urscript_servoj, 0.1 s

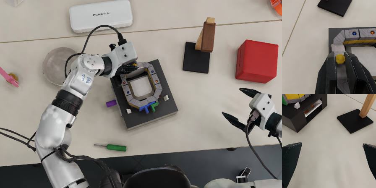R joints -37 -109 85 -1 91 -42 45, 239 -258 112, 63 63 -45, 70 -71 -1, 82. L joints -91 41 -70 33 -53 28 -49, 378 6 123, 16 -72 -68, -97 -22 0, 12. Camera 93 22 938, 24 -3 -97, -12 -99 0
servoj([-0.6376, -1.9102, 1.4911, -0.0166, 1.5964, -0.7298, 0.7854]) # right
rq_move(0) # right
servoj([-1.5937, 0.7169, -1.2228, 0.5763, -0.9265, 0.4967, -0.8498]) # left
rq_move(218) # left

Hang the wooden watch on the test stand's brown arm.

servoj([-1.6910, 0.7504, -1.2014, 0.5665, -0.9517, 0.5779, -0.9047]) # left
rq_move(255) # left
